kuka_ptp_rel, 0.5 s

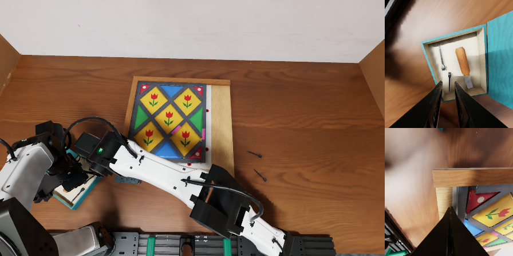R joints 67 134 122 -75 10 -23, 221 168 94, 17 0 -99, 99 -2 17, 0. L joints 23 84 47 -57 -6 -110, 185 359 61, -10 10 -99, 71 71 0, 20. Camera 48 -1 751, 43 -1 -90, 1 -100 2

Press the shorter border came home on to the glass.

R: PTP_REL {A1 -1.20, A2 -0.18, A3 -0.49, A4 0.34, A5 -0.02, A6 0.02}
R: GRIP(0.5)
L: GRIP(20.2)
